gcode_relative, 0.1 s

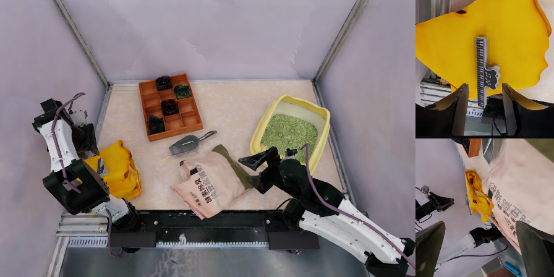R 142 -129 224, 68 57 -47, -36 -30 -88, 88. L 236 462 185, 24 6 -97, 26 -97 0, 39. Camera -166 -16 970, 50 3 -87, 0 -100 -3

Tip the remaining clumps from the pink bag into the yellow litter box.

T1 G91 G1 X0.0 Y0.0 Z0.0 A0.0 B0.0 C0.0 S88.6
T2 G91 G1 X-1.4 Y-3.1 Z0.2 A0.4 B0.5 C-0.5 S41.1
